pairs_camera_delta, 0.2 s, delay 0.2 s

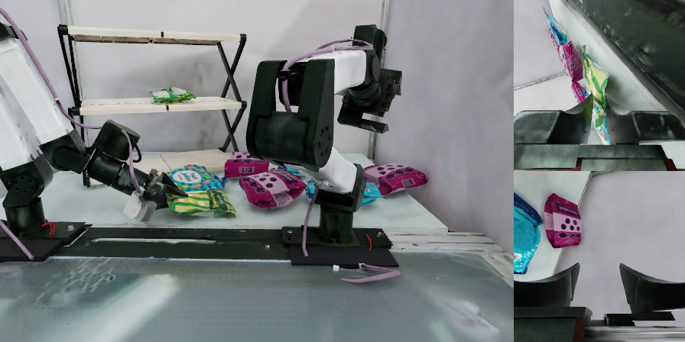R 304 -142 790, 42 13 90, 31 -95 -1, 84. L -176 66 781, 84 46 30, -50 86 10, 22. Camera 324, 0 -96 -28

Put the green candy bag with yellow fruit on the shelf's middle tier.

R: position x=+0 y=+0 z=+0 rotation rx=+0.1 ry=+0.0 rz=+0.1 | L: position x=-12 y=-27 z=-16 rotation rx=+1.2 ry=-1.2 rz=-0.2 grip=-22
